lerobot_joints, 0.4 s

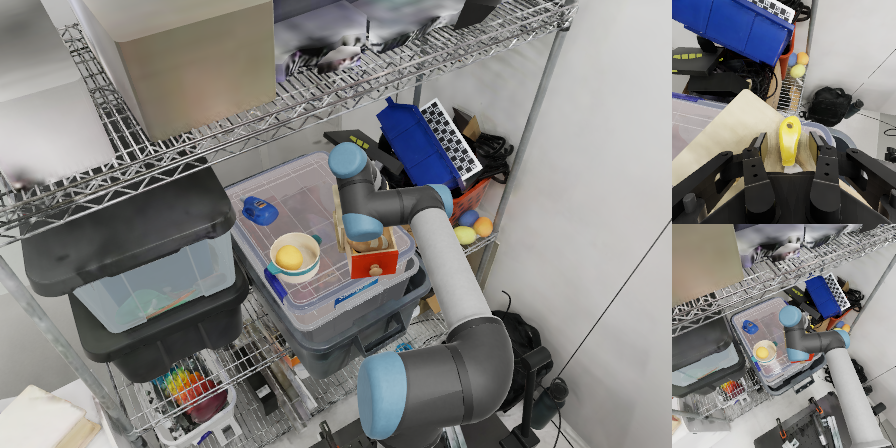R joints -200 -78 81 -117 -114 47, 636 -191 393, 19 -51 -84, -95 -32 -2, 46. Camera -99 352 1318, 58 -32 -74, -48 -88 1
{"j1.pos": -199.6, "j2.pos": -77.5, "j3.pos": 81.2, "j4.pos": -116.5, "j5.pos": -114.3, "j6.pos": 47.2, "grip.pos": 54}

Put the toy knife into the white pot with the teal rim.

{"j1.pos": -199.9, "j2.pos": -77.4, "j3.pos": 81.7, "j4.pos": -117.2, "j5.pos": -114.2, "j6.pos": 46.9, "grip.pos": 7}
